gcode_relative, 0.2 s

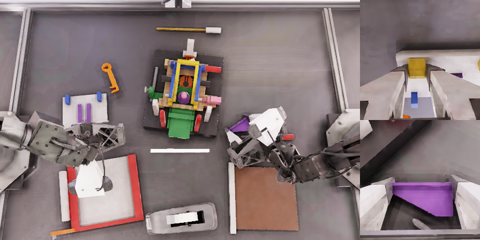R 60 -151 14, 66 47 -59, 58 -82 -1, 56. L 52 204 26, 44 5 -90, -9 100 1, 16. Camera -161 14 798, 30 -2 -96, -1 -100 1

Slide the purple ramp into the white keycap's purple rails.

T1 G91 G1 X1.2 Y-1.3 Z19.6 A-0.5 B0.2 C1.2 S43.1
T2 G91 G1 X-0.6 Y-0.6 Z28.5 A0.1 B0.0 C0.0 S2.9
